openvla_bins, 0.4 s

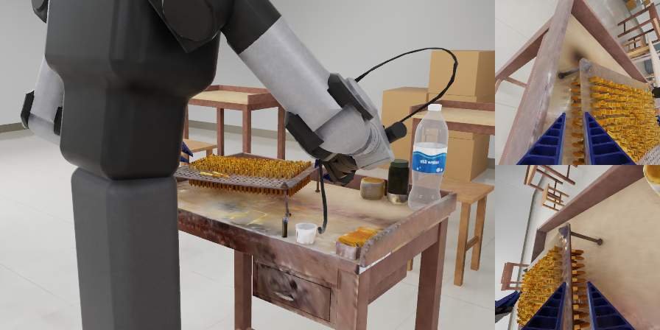R 189 15 1373, -19 19 96, 51 86 -7, 26. L -176 -24 1564, 79 44 43, 61 -63 -48, 25. Camera 419, 0 -97 -23

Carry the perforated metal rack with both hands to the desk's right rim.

119 130 139 128 128 128 67 140 134 124 129 126 126 64
